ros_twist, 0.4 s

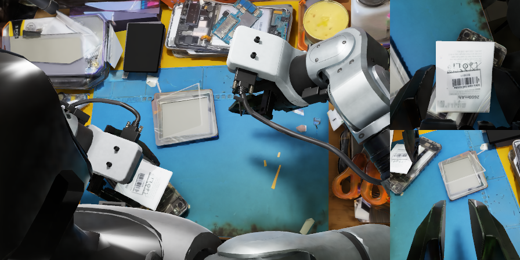R 229 -60 97, -5 81 -59, 98 -8 -20, 20. L 121 69 51, -22 -51 -83, -95 30 7, 55. Camera 5 -201 729, 26 28 -92, 13 -96 -26

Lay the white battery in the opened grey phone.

right_twist: {linear: {x: 0.001, y: 0.010, z: -0.010}, angular: {x: -0.17, y: -0.10, z: 0.07}}
right_gripper: {position: 0.020}
left_twist: {linear: {x: -0.001, y: 0.011, z: -0.012}, angular: {x: 0.07, y: -0.03, z: -0.28}}
left_gripper: {position: 0.044}
